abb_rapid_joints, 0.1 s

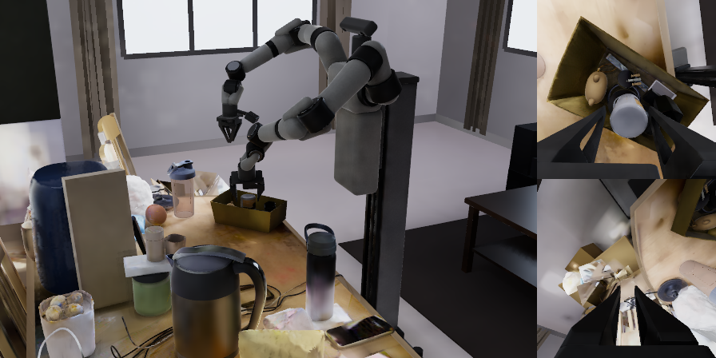R joints -64 92 -74 -104 -28 -40 -52, 306 -384 212, 0 1 -100, 66 75 1, 21. L joints -60 15 -87 -96 18 45 -38, 337 -92 88, -9 -25 -96, -96 28 2, 67. Camera 913 1703 845, -32 -88 -34, -94 34 0
T_ROB_R: MoveAbsJ [-63.8,91.6,-73.6,-104.0,-27.8,-40.3,-52.0], vmax, fine, tool0;
T_ROB_R: g_MoveTo 21.2;
T_ROB_L: MoveAbsJ [-59.8,15.1,-86.6,-95.8,18.1,45.3,-38.3], vmax, fine, tool0;
T_ROB_L: g_MoveTo 66.5;

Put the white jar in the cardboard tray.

T_ROB_R: g_MoveTo 21.1;
T_ROB_L: MoveAbsJ [-63.5,17.4,-85.3,-100.3,21.0,47.8,-39.0], vmax, fine, tool0;
T_ROB_L: g_MoveTo 67.5;
